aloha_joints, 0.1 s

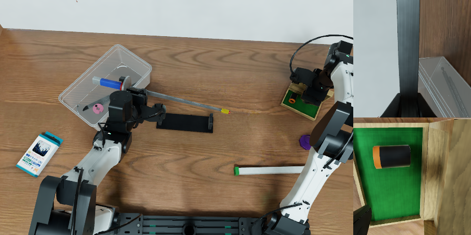R joints -20 138 120 -61 2 -83, 480 -434 72, 17 -10 -98, 87 -46 20, 79. L joints -10 81 34 20 5 91, 397 168 171, 87 -23 -44, -43 9 -90, 14. Camera -23 57 933, 41 0 -91, 4 -100 2
[-0.180, 1.410, 0.599, 0.342, 0.092, 1.585, 0.15, -0.343, 2.415, 2.097, -1.066, 0.044, -1.446, 0.86]

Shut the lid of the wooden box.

[-0.183, 1.411, 0.599, 0.342, 0.100, 1.583, 0.00, -0.327, 2.285, 1.961, -1.070, 0.040, -1.423, 0.87]
